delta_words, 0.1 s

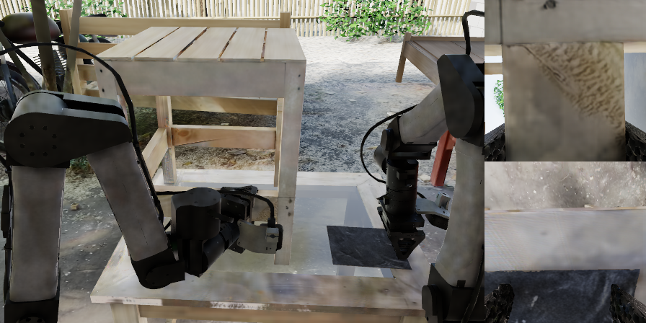R 335 521 635, 11 99 -7, -10 -6 -99, 71. L 16 402 614, 47 6 88, -5 100 -4, 60. Camera 540, 0 45 89, 100 0 0

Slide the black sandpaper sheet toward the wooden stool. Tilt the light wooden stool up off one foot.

R down 2 away 11 tipaway 3 ccw 1 close 1 L left 2 near 2 cw 1 close 40
